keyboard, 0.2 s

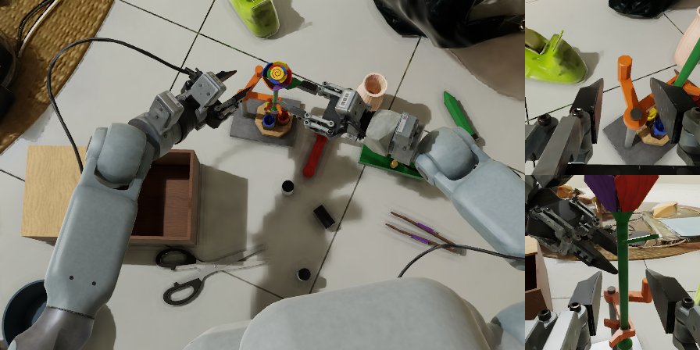R 41 1199 349, -89 17 42, 43 0 90, 39. L -41 1230 380, 61 56 57, 68 1 -73, 39. Camera 1435, 0 99 17, 100 0 0

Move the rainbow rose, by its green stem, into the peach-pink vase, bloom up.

R> a16 f3 w7 L> x1
